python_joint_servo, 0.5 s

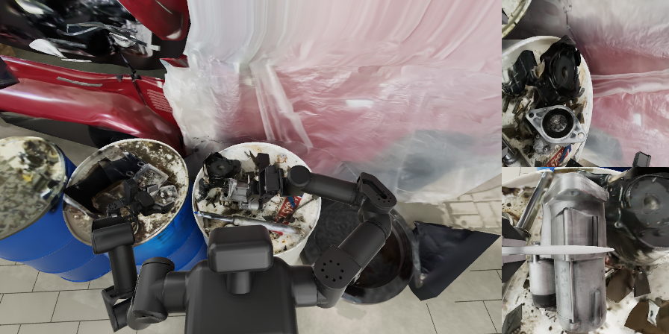R joints -81 -50 84 -121 -161 19 -67, 380 -41 151, 15 35 -93, 6 -94 -34, 8. L joints 5 26 32 -137 11 63 -74, 389 281 197, 57 -73 -38, -75 -65 13, 107. Camera -120 -28 1176, 53 -2 -85, -4 -100 -1
right.servo_j([-1.416, -0.873, 1.459, -2.110, -2.812, 0.338, -1.176])
right.gripper.move(0.008)
left.servo_j([0.082, 0.448, 0.553, -2.395, 0.192, 1.099, -1.295])
left.gripper.move(0.107)

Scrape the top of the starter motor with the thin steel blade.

right.gripper.move(0.000)
left.servo_j([-0.275, 0.445, 0.015, -2.191, 0.036, 0.999, -1.375])
